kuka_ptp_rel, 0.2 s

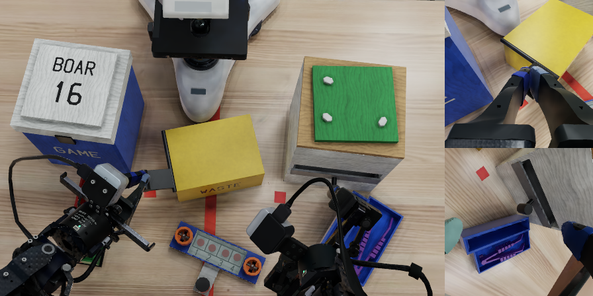R joints -18 43 -35 125 -17 -4 -52, 220 -147 143, 67 -3 -74, 63 -51 59, 99. L joints -6 -48 51 90 -37 5 -11, 283 101 113, 74 -53 -42, -59 -81 0, 0. Camera 58 -25 903, 33 1 -94, 4 -100 0

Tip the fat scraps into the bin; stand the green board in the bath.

R: PTP_REL {A1 0.66, A2 6.84, A3 1.84, A4 0.10, A5 0.63, A6 3.51, A7 5.39}
R: GRIP(100.0)
